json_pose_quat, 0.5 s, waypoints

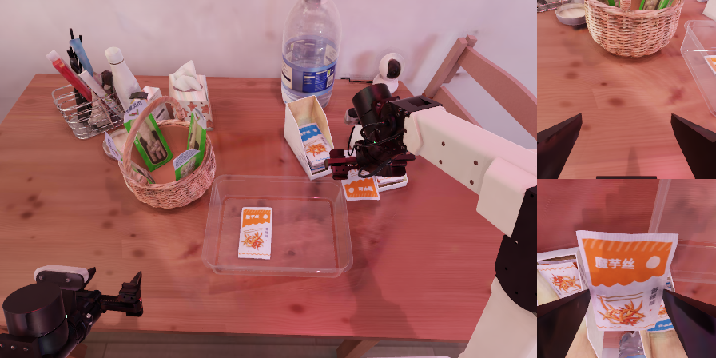R 412 -201 122, 33 2 -94, -4 100 0, 69. L 216 271 91, 81 -14 -57, -13 -99 6, 88. Camera -20 0 696, 59 -2 -80, -3 -100 0
{"right": {"position": [0.412, -0.201, 0.122], "rotation": [0.168, -0.022, 0.986, 0.004], "gripper": 0.069}, "left": {"position": [0.216, 0.271, 0.091], "rotation": [0.057, 0.884, -0.045, 0.463], "gripper": 0.088}}

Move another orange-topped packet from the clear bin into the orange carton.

{"right": {"position": [0.479, -0.270, 0.134], "rotation": [0.199, -0.082, 0.976, 0.022], "gripper": 0.050}}
